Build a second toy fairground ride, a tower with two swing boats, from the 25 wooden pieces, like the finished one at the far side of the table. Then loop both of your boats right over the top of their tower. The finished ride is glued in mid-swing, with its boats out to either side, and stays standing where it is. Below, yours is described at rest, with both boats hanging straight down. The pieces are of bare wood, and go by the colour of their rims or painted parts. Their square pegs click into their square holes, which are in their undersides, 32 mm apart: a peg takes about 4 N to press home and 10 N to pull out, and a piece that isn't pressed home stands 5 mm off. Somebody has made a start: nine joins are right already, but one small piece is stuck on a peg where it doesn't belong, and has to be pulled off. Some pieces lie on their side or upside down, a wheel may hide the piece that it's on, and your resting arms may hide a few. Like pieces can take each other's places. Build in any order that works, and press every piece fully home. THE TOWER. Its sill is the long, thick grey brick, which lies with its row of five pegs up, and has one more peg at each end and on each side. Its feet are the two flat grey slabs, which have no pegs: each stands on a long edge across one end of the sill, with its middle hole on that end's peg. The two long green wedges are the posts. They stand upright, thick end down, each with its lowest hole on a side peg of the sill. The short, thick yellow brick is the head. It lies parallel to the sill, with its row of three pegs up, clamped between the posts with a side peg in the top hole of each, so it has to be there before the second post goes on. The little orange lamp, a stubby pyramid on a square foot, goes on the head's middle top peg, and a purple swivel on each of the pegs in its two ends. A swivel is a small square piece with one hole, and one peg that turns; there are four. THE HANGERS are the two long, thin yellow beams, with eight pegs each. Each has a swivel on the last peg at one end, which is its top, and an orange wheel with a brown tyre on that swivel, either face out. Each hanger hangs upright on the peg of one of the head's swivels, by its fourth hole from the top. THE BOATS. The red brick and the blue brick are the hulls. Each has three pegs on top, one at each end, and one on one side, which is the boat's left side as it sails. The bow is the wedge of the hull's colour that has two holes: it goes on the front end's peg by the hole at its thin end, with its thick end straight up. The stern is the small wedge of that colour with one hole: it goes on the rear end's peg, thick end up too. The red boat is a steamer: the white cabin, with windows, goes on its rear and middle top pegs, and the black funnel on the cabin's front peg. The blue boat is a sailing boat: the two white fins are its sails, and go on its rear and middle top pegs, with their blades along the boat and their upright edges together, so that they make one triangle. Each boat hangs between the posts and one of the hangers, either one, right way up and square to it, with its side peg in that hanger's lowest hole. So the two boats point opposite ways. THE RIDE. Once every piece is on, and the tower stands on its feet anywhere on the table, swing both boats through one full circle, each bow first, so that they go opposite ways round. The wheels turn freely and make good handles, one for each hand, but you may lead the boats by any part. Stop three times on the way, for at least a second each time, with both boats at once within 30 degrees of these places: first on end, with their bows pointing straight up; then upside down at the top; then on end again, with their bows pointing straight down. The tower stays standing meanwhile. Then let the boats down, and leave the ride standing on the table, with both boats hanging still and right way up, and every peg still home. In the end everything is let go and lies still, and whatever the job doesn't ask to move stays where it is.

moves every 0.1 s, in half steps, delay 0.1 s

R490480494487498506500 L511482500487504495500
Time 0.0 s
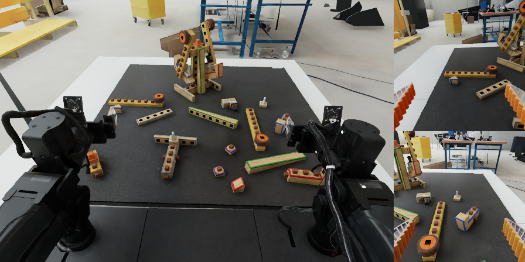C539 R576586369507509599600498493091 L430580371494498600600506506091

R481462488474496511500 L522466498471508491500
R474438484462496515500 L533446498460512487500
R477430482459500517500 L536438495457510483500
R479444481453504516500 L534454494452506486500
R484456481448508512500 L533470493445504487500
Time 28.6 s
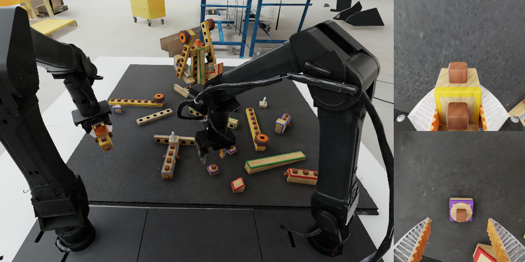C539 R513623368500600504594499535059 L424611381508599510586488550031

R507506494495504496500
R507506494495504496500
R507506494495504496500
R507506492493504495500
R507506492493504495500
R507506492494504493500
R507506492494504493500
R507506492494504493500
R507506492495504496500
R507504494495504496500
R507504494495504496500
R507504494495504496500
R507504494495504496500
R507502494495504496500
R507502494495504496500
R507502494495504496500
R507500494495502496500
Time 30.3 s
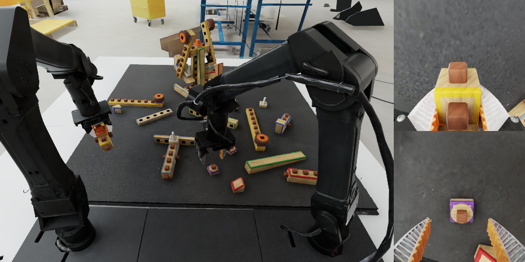C539 R513624368500600503594499534059 L424611381508599510586488550031

R507500494495502496500
R507500494
R506498496
R506498496
R507514494495502496500
R510528491496502494500
R510540491495502496500
R507544492
R507542492
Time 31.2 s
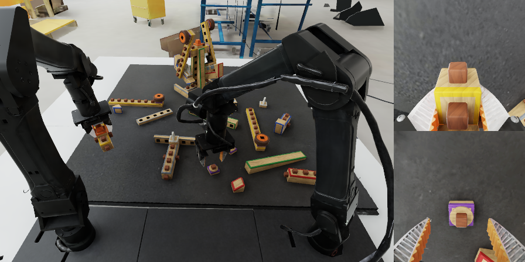C539 R513627368501600502594498534059 L424611381508599510586488550031

R506534496
R506528496
R507526494
R507528492
R510528491
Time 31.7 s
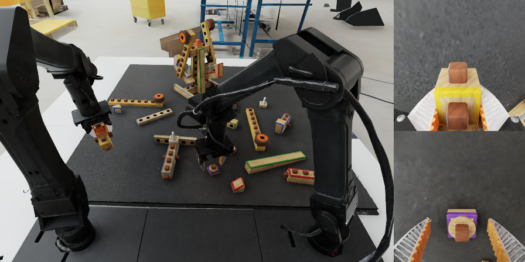C539 R513632368501600502594498534059 L424611381508599510586488550031

R510526491
R507522492
R507516492
R509514493
R510512491
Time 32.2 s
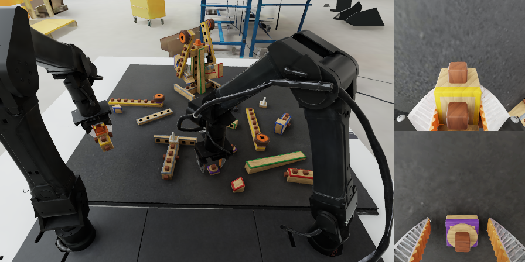C539 R513634368501600503594498534059 L424611381508599510586488550031

R511512489
R511510489495502496500
R511510489495502496500
R511510489495502496500
R511510489495502496500
R511510489495502496500
R511510489495502496500
R511508489
R510506491
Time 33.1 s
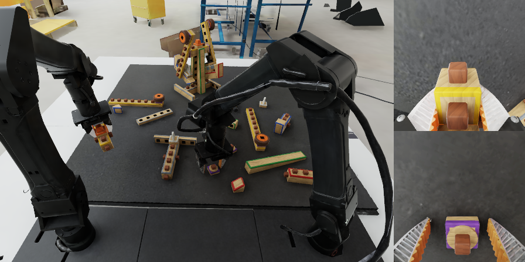C539 R513635368501600502594498534059 L424611381508599510586488550031

R507504494
R507502494
R506502496
R506502496
R506502496
R506502496
R506502496
R506502496
R506502496
R504502495
R503500497
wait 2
R503500497500500500461 L500494504502502501490
R503500497500500500461 L501486509506504502490
R503500499500502500479 L499486508
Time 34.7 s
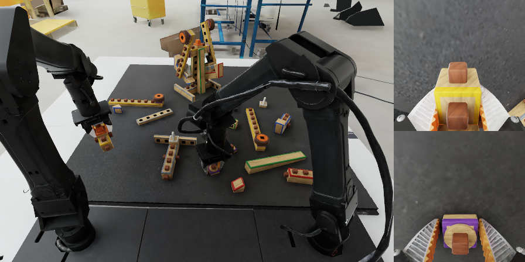C539 R514636367502600501594497534036 L424611381508599510586488550031

R500498500500502500490 L500488506
R500498500500500500490 L500492504
R500498500500500500490 L499496502
R499476502
R497452503 L499496502
R495428507503498508490 L530490501497498490490
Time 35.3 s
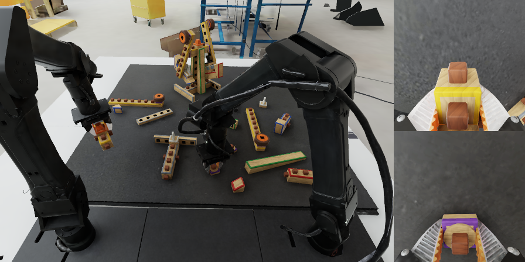C539 R514636367503600501594497533030 L424609382508599511586487549031

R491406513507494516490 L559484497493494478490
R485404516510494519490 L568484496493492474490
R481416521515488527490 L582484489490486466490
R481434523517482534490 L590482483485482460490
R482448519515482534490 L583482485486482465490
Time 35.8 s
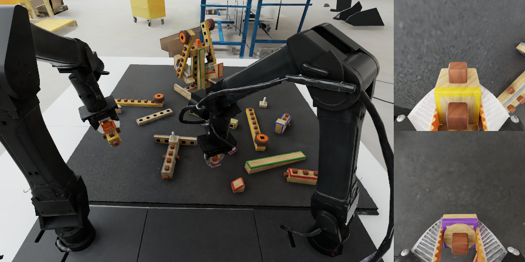C539 R514626368498600505594500535029 L433607382516598509585482550031

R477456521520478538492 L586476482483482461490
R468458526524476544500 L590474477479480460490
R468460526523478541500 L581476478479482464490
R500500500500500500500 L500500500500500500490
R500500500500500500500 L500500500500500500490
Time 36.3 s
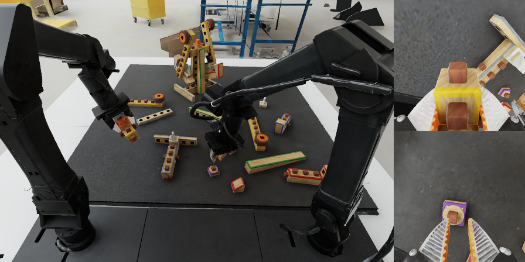C539 R516623368486599510591509541020 L446603379531595504577472557031

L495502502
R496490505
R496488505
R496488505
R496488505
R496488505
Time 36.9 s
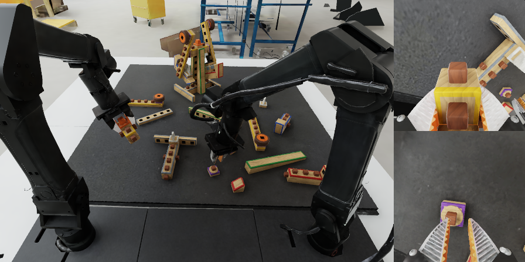C539 R517625368487599508591509541020 L446603379530595503578473556031

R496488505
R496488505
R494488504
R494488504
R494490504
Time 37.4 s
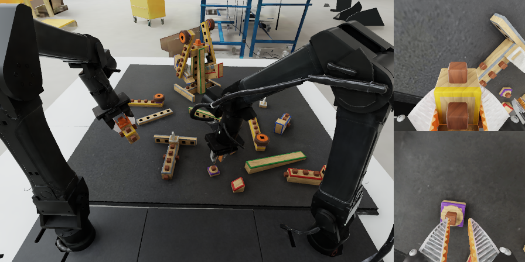C539 R517625368487599508591509541020 L446603379530595503578473556031

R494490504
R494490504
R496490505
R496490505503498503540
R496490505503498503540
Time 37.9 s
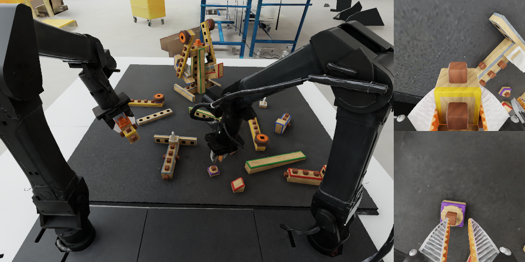C539 R517625368487599508591509541029 L446603379531595503578473556031

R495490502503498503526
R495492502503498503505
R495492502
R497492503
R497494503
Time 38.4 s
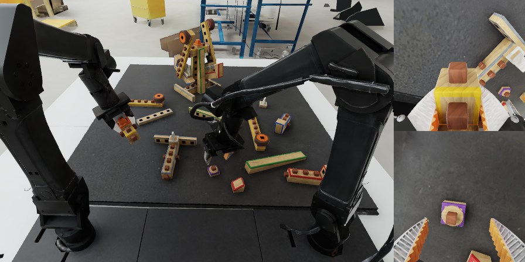C539 R516624368486599509591509541064 L446603379531595503578472556031

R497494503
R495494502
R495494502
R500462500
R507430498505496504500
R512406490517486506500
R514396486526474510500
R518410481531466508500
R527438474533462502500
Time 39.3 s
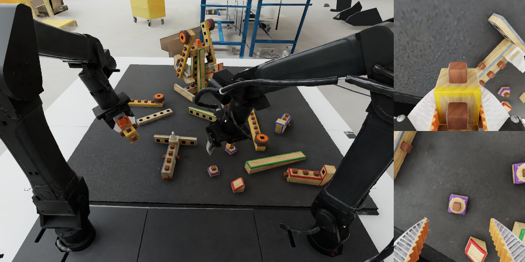C539 R517610367479596518588511546064 L446603379531595504578472556031

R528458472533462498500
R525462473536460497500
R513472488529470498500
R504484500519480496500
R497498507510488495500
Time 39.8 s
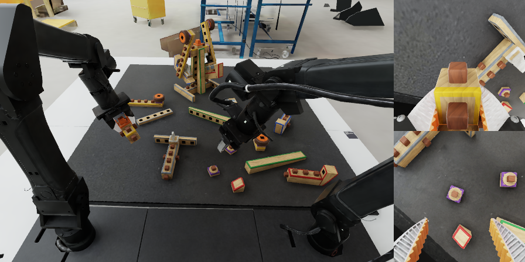C539 R523600361473591530577502563064 L446603379531595504578472556031

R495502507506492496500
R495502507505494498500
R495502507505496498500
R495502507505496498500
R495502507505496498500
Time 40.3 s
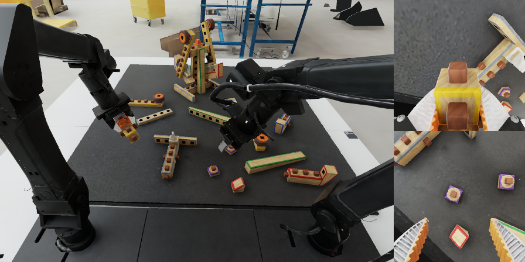C539 R523600361473591531576500565064 L446603379531595504578472556031

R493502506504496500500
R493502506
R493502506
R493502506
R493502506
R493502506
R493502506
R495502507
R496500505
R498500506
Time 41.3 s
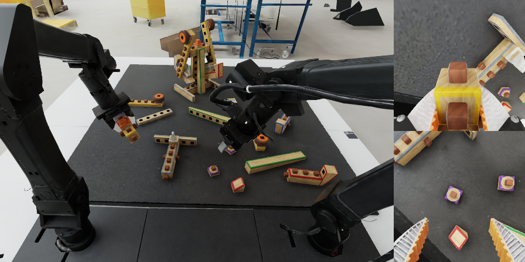C539 R523600361473591532575499567064 L446603379531595504578472556031

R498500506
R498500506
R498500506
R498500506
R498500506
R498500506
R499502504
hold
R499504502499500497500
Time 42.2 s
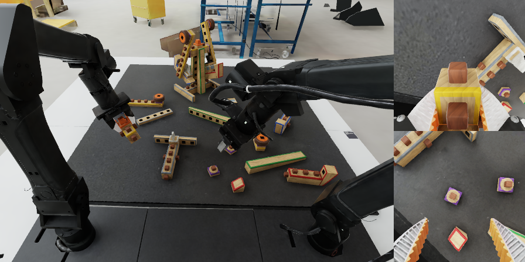C539 R522600362472590532574499567064 L446603379531595504578472556031

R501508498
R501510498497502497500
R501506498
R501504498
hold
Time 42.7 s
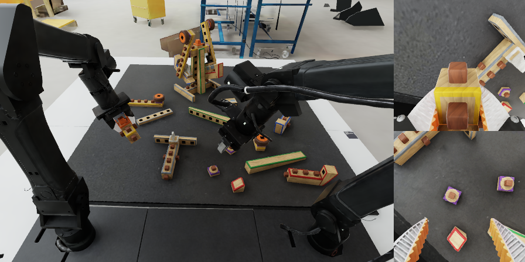C539 R522601362474591532574498567064 L446603379531595504578472556031

hold
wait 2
R490510503489510496482
R483520506478520491482
R476526512470530489490
R475520514468536488500
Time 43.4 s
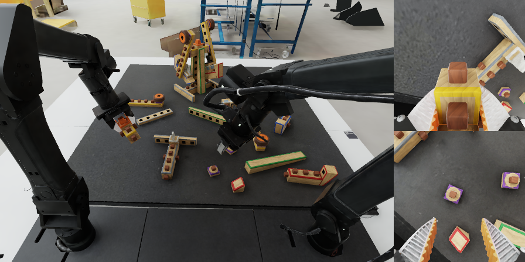C539 R521605363478594527577500564046 L446603379531595504578472556031

R479522509470540484500
R484528502469542481500
R488536498467544479500
R493540497468544477500
R500524494477534482500
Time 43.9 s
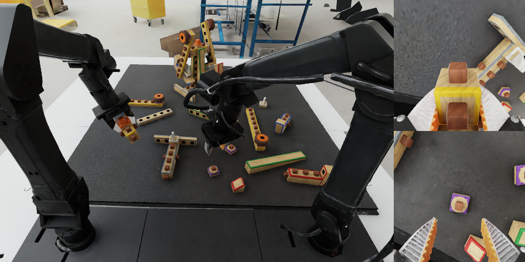C539 R514613367491599513589502546046 L446603379531595504578472556031

R506522490482524485500
R509520487487518489500
R506522490489514489500
R505524491490512492500
R504518495492510493500
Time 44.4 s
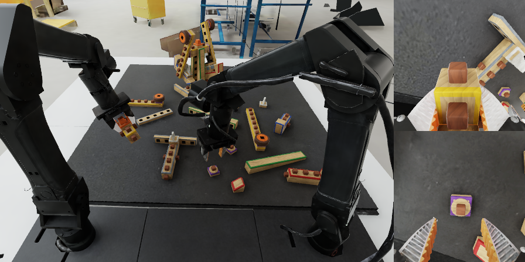C539 R513620367498600505593500536046 L446603379531595504578472556031

R503516497494510493500
R501516498495508496500
R500514500497508497500
R497514501497508497500
R501512498497506497500
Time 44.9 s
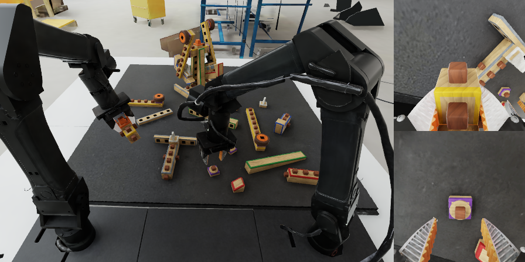C539 R513623366500600503594499533046 L446603379531595504578472556031

R501508496495506496500
R503504497497504497500
R503502497497504497500
R503502497497504497500
R504502495497504497500
R504502495497504497500
R504502495497504497500
R504502495495504496500
R504502495495504496500
R504502495495504496500
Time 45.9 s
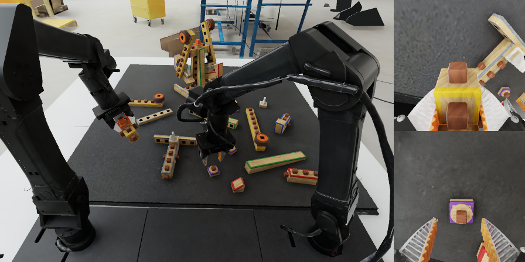C539 R513624367500600503595499532046 L446603379531595504578472556031

R504500495497504497500
R504498495
R504498495
R503498497
R503498497
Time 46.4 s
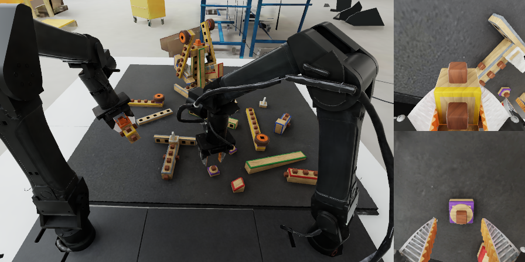C539 R513625367501600503595498531046 L446603379531595504578472556031

R503498497
R503498497
R503498497
R503498497
R503498497
R504496495
R506496496
R506498496
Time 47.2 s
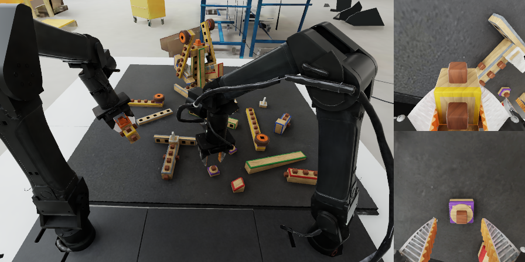C539 R513625367501600502595498530046 L446603379531595504578472556031

R503498497
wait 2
R503504497
R503510497
R504516495499498497500
R504522495
R504520495
R505520498
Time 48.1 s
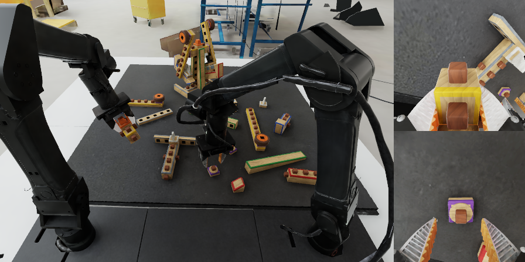C539 R513626366503600501595497531046 L446603379531595504578472556031

R504520500
R503520499
R505518498
R505514498
R505512498
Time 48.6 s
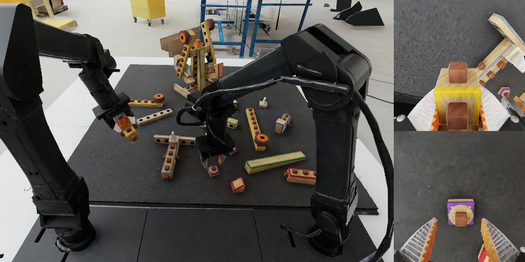C539 R513627366503600501595497531046 L446603379531595504578472556031

R503512499
R503512499
R503512499
R503512499
R503512499
R503510499
R503506499
hold
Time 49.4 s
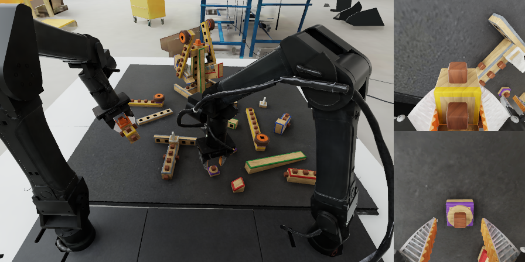C539 R514628366503600501595497531046 L446603379531595504578472556031

hold
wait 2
R502506501
R502514501
R500522500
R500526500
